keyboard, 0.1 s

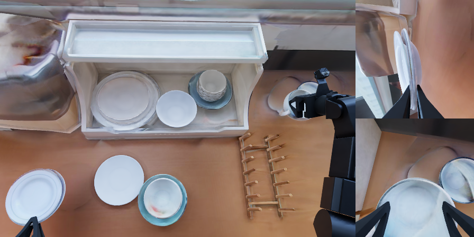R 445 639 333, -11 84 53, 98 0 21, 77. L -343 659 -29, -22 43 88, 11 90 -42, 9. Camera 782, 5 92 38, 100 -5 0

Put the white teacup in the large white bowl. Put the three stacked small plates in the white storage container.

R> a11 r4 s7 q1 z22 L> d14 w2 i1 e1 x9
